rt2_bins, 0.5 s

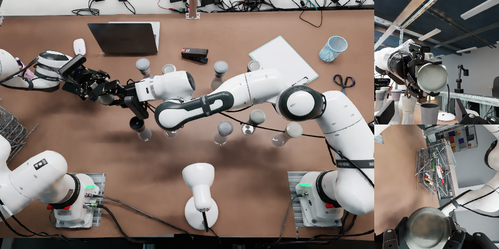R 331 353 259, -5 96 -28, 22 28 94, 64. L 380 388 220, -62 -73 29, -75 66 4, 89. Camera -44 18 1044, 32 2 -95, -1 -100 -2

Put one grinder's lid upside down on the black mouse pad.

0 129 128 128 128 129 128 186 128 128 129 127 128 128 0
